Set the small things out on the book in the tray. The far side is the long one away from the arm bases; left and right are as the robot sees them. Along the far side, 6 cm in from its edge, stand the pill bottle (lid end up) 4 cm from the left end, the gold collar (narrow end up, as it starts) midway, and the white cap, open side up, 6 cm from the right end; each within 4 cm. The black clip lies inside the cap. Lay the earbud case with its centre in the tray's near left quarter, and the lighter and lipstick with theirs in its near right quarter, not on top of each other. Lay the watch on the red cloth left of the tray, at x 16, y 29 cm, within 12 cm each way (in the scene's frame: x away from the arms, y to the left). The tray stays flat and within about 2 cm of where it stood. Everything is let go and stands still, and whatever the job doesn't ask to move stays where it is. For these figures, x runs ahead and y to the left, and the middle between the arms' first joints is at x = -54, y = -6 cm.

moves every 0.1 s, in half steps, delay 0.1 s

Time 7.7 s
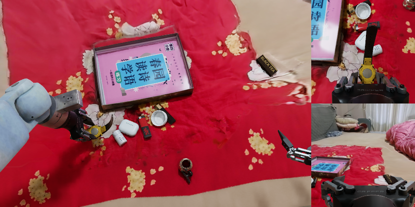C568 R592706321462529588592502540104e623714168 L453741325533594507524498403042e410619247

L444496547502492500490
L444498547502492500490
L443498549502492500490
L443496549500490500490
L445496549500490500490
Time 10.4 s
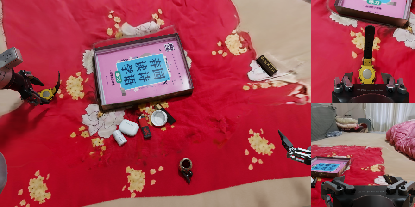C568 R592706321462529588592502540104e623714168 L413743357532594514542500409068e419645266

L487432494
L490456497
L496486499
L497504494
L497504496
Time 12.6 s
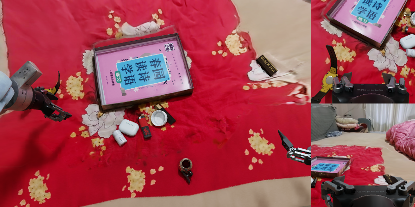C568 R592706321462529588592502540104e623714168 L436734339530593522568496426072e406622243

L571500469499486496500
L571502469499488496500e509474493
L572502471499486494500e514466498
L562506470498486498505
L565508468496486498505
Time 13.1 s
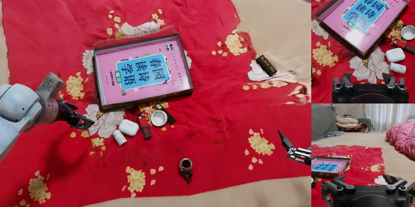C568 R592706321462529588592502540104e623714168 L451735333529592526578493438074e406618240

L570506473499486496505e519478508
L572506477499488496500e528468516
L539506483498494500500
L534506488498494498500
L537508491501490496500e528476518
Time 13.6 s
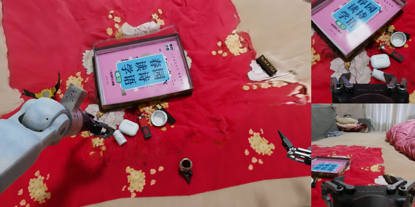C568 R592706321462529588592502540104e623714168 L464737328528592528584490447078e410613242

L546508490501492496500e535470523
L521506491
L517504494498496500500
L521504497
L525504495500498500500e526482515
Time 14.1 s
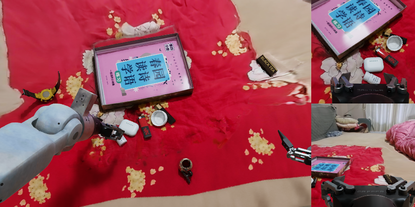C568 R592706321462529588592502540104e623714168 L471738327528592529587489452078e414610245

L523502497500496498500e527480513
L515502496
L512504498500496500500
L517504496
L517502496
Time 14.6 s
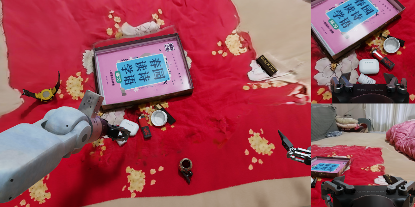C568 R592706321462529588592502540104e623714168 L475739326527591530588489454078e418608248

L510500497e513492506
L506500501e511492505
hold
hold
hold
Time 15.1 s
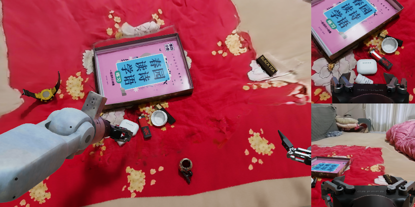C568 R592706321462529588592502540104e623714168 L476739326527591530588489454078e420608250

L509522507504494497493
L516544514509490495493
L517558508502494498494
L519556510
L514542516
L510534513e503530523
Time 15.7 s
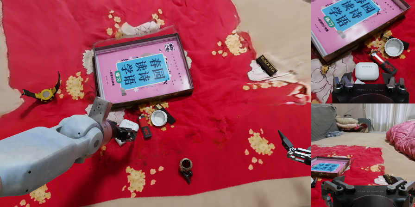C568 R592706321462529588592502540104e623714168 L479751330527590534590489458071e421614256

L505516509502500500474e497518510
L502504502502500500474
L500500500500500500482
L500500500500500500486
L500500500500500500486
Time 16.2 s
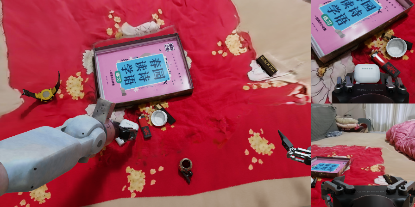C568 R592706321462529588592502540104e623714168 L480753331527590535590489458060e421616257

L500500500500500500486
L500484500
L500468500
L502450502
L504442502
L504460502
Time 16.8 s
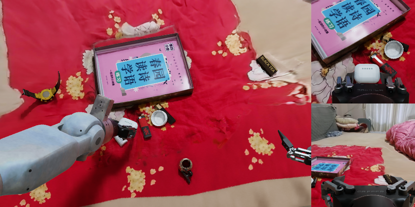C568 R592706321462529588592502540104e623714168 L479745330527590535590489458060e421613255

L504484502
hold
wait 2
L499486520502498500490
L495472540502496500490
L492468560506494503490
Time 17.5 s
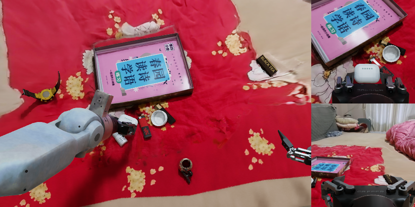C568 R592706321462529588592502540104e623714168 L479741333527590535591489459060e421611254

L490474565506492503490
L490484565505492505490
L489492567505492505490
L489500567504494502490
L487504567504492502490
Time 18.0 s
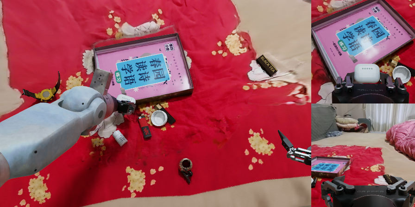C568 R592706321462529588592502540104e623714168 L477737349522589540593493465060e426612259

L487512567506492503490
L490518565505492505490
L489530557503492504490
L493538552504494502490
L494544531
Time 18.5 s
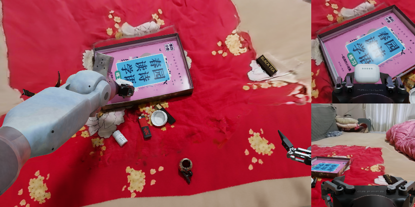C568 R592706321462529588592502540104e623714168 L475743364517588545596497471060e432618266

L496544514
L499536506
L498530504
L498516502500500502518
L498506502500500502518
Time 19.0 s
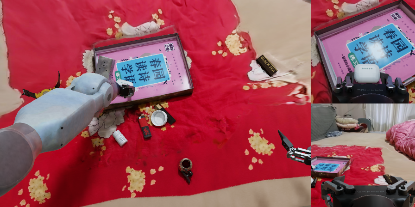C568 R592706321462529588592502540104e623714168 L475751365517588545596496471062e433624270

L498500502500500500514
hold
hold
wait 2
L496480498
L495460491
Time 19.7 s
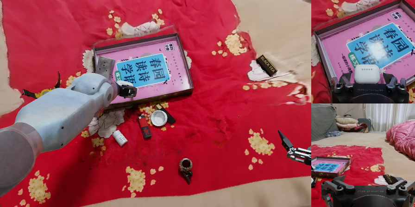C568 R592706321462529588592502540104e623714168 L475750365517588544596496471076e433623269

L495438491
L496432487
L497456492
L500484498
hold
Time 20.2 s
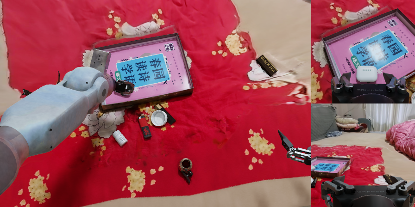C568 R592706321462529588592502540104e623714168 L474739363517588545596497471076e431616265

hold
hold
L511500479500490502500
L523500459502482502500
L541500445500482502491
L540500441500480502491
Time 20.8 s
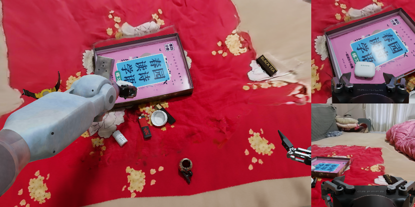C568 R592706321462529588592502540104e623714168 L476739357509588547599498483074e431615264

L542498441500480502488e490502497
L540500439500480502493e484514498
L544502439500478500491
L542504437500478500494
L542502441500480502491e492532513
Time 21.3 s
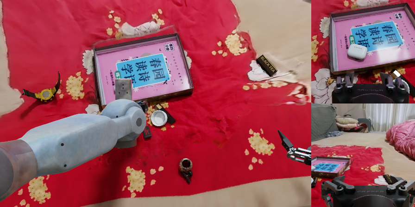C568 R592706321462529588592502540104e623714168 L484739343497588548600501506059e431616264

L540502443498480502493e486544516
L533502464498490498500
L528500469500492500493
L518500468502486502494e494538513
L527502465500490500500e488552515
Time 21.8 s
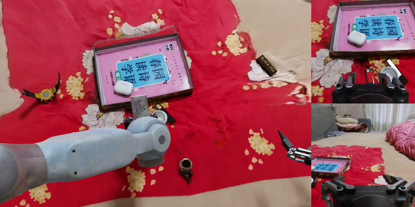C568 R592706321462529588592502540104e623714168 L489739333487587547598504519048e431621267

L521504475498492498500
L516500482500494500495
L514500484500494500495e491540509
L512500483500494500500e483552506
L514504484500494498500
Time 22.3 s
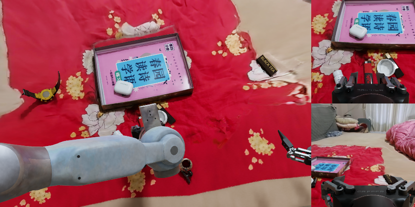C568 R592706321462529588592502540104e623714168 L492739327483587546596504527043e430630270

L514500486500496498500
L512500487500496500500e497530506
L509500489500494500500e495536505
L509502491
L506498499
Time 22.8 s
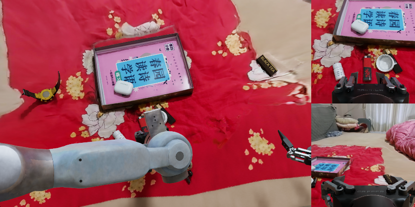C568 R592706321462529588592502540104e623714168 L494739324482588545595504531043e429637271

hold
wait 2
L496520514502502500491
L491544523502502500491
L485556522500500500493
L487552523e496546503
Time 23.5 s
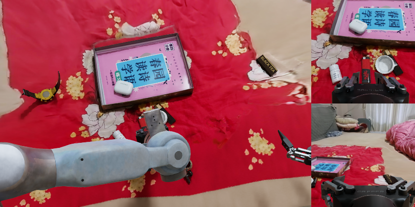C568 R592706321462529588592502540104e623714168 L494746328483587546595503530034e429641272

L489542521e494544501
L492536513
L497516510500500498475
L498506504500500500475
L498502502500500500484
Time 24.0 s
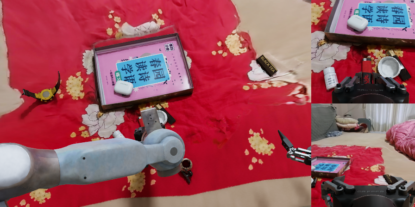C568 R592706321462529588592502540104e623714168 L492752331483587546595503530022e428647272

L498502500500500500487
L498502500500500500487
L498502500500500500487
L500486500
L500468500
L502448502
L502438502
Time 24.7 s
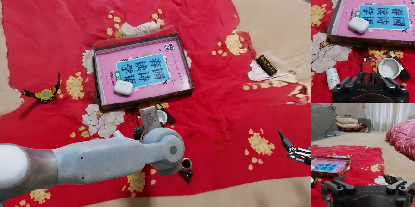C568 R592706321462529588592502540104e623714168 L492747331483587546595503530022e427645272

L502460502
L504484502e494504497
Le496510499
hold
hold
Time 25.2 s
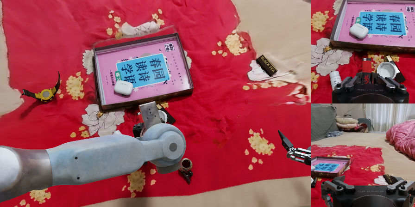C568 R592706321462529588592502540104e623714168 L492743331483587546595503530022e426642271

hold
L505478521502502500490
L513460542504506501490
L517454557508506499490
L519462559508506497490
L518474561506506499490
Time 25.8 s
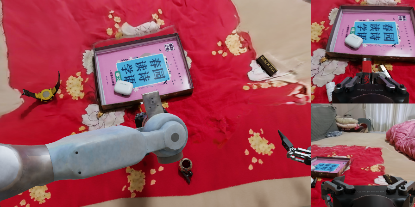C568 R592706321462529588592502540104e623714168 L495735340485585550597502525022e428641271

L518482565508506499490
L520492567508506499490e517520512
L518500565506506499490e516528514
L520510563506506497490
L520512565506506499490
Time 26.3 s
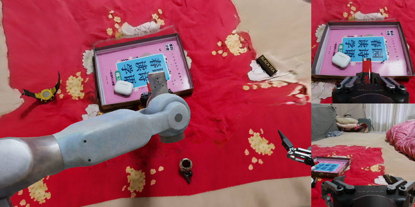C568 R592706321462529588592502540104e623714168 L500733357490582556598499519022e432644274

L517524559506506499490
L513534556506506499490
L508548545504504501490
L509552541504504501490
L505554525e515544508
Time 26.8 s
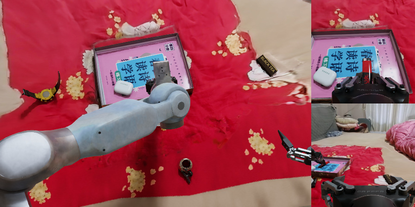C568 R592706321462529588592502540104e623714168 L505742370494579561599498513022e438650278

L498552512e509544505
L502544502
L504532502
L502516502500500500517
L500508500500500500517
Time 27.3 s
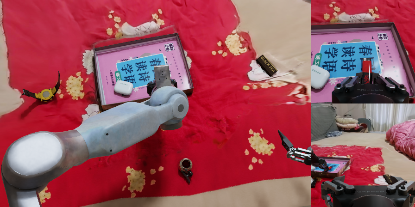C568 R592706321462529588592502540104e623714168 L504751372494579561599498513024e440656279

L502502500502500500513
hold
L500504498
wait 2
L501480494
L504460488
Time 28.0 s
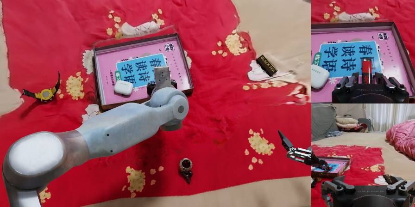C568 R592706321462529588592502540104e623714168 L504750371493579561599498513037e440655278

L504438486
L504430482
L503452490
L502480498
L498498498
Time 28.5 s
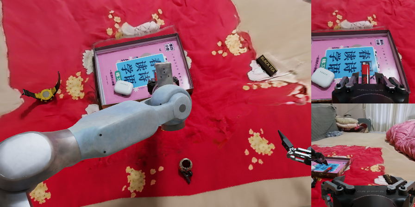C568 R592706321462529588592502540104e623714168 L505739368494578562599498513037e437650277

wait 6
L507498477498504500500
L512498451496508499500
L516500436496512501505
L519500432496512501505
L519500430494512501505
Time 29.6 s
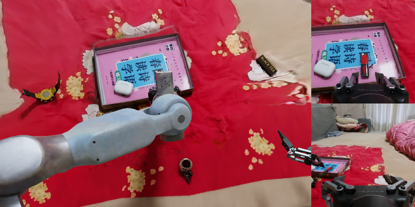C568 R592706321462529588592502540104e623714168 L507738357497580560600499507041e433648275

L517500432494512501500
L515500431496512501500
L515500429496512501500
L517500430496512501505
L517500432496512501505
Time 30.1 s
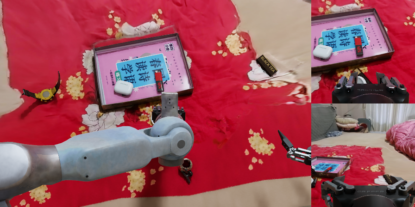C568 R592706321462529588592502540104e623714168 L511738340502583556600500497045e429646272

L515502429494512501505
L515502429494512501500
L515500431496512501500
L515500429496512501500
L515500429494512501505
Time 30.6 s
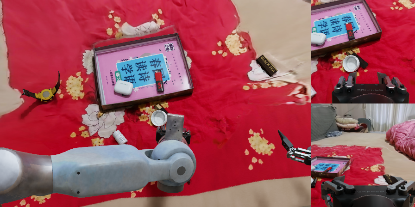C568 R592706321462529588592502540104e623714168 L515738322507585552599501486049e426645271

L515500429494512501505
L515500431496512501506
L517500432496512499500
L509500459498506500500e506480501
L507500465498506502500e510478503
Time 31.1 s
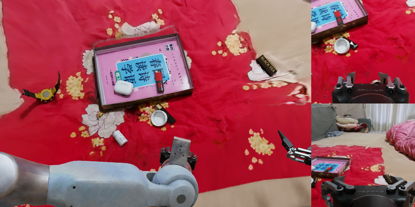C568 R592706321462529588592502540104e623714168 L519737307511587548598500478056e425643270

L509500461498508502500
L510502457496508501500
L506502472
L507500481
L507500481498504500500
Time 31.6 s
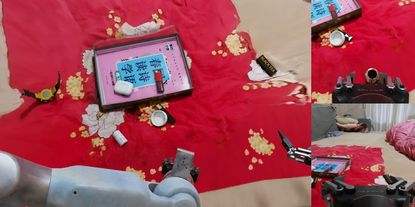C568 R592706321462529588592502540104e623714168 L520737299512588546597501474056e427640271

L507500479e506484501
L504500482e508482501
L504500484500504500500
L504502482
L504502484
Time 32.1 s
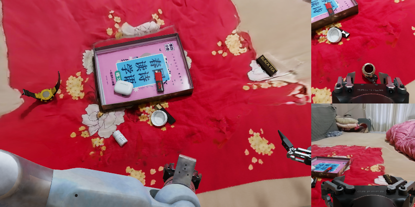C568 R592706321462529588592502540104e623714168 L521737295513588545596500471056e428639271

L504502488498502502500
L501502494
hold
hold
hold
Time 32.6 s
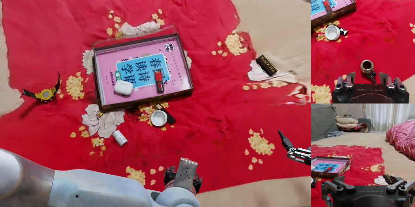C568 R592706321462529588592502540104e623714168 L522737293513589544595501470056e429640272

L505520511504490497500
L510542519507482495500
L508560517502486496500
L507560523500492498500
L503550521e523516513
L502538516e519508510
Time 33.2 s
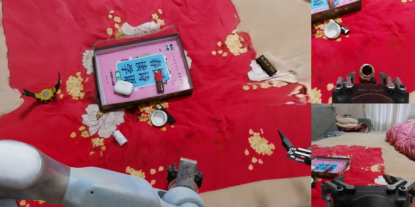C568 R592706321462529588592502540104e623714168 L524748299512587548598498480056e433646275

L499520510500500502468
L500508502500500500468
L502504498500500500477
L500504498500500500486
L500504498500500500486
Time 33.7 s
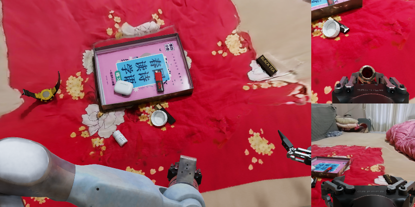C568 R592706321462529588592502540104e623714168 L524750301511587548598498481039e435646276

L500504498500500500486
L500488498
L501470496
L502448500
L501438504
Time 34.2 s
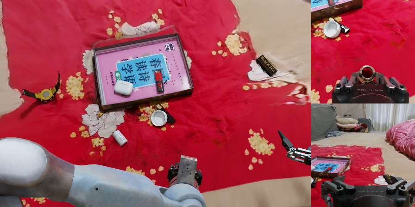C568 R592706321462529588592502540104e623714168 L524746300511587547598498481039e435644276

L503458504
L503482504
hold
hold
hold
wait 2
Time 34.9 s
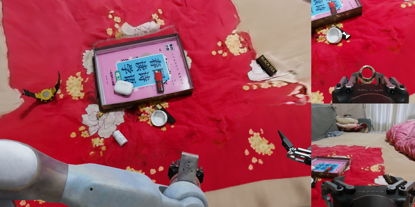C568 R592706321462529588592502540104e623714168 L524741300511587548598498481039e432641274

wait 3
L491494523500504500490
L482488548500508500490
L473484567500506500490
L471486569500508500490
L471486571500508500490
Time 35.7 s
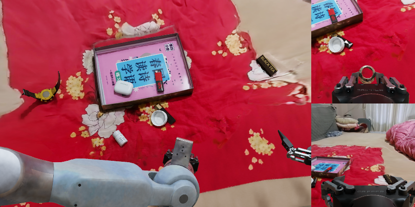C568 R592706321462529588592502540104e623714168 L520738311515587546596498473039e427638270

L469488571500506500490
L471490573500506500490
L471494573502508500490
L469494573502508500490
L467498568500508500490
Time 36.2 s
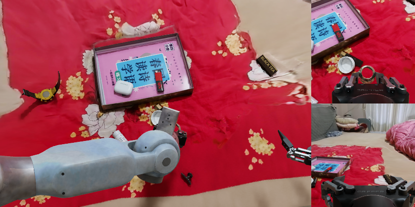C568 R592706321462529588592502540104e623714168 L514736327519588544593498465039e421636266

L469498573500506500490
L469500571500506502490
L469500571500508500490
L469502571500508500490e513478506
L465504570500506500490e523472509
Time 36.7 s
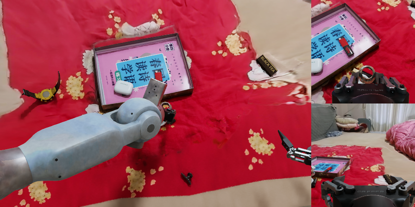C568 R592706321462529588592502540104e623714168 L508736344524588542590496457039e421635265

L465502572500508502490
L465502572500508502490
L467504572500508502490e534482518
L469508571500508502490e544476522
L462506574501508504490
